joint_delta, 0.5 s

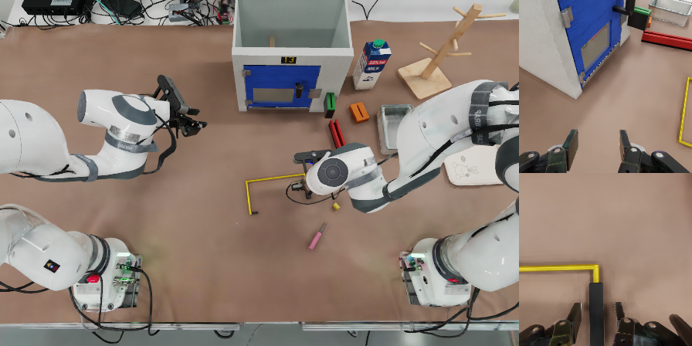R joints 28 17 25 -145 -62 161 103, 246 -140 21, 21 3 -98, 14 -99 0, 38. L joints -31 -12 -9 -151 -97 166 110, 404 217 211, 35 -58 -73, -85 -52 0, 45. Camera -89 21 1043, 35 1 -94, 0 -100 -1

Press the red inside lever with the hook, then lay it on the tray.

R511521486514472503523501 L500500500500500500500499
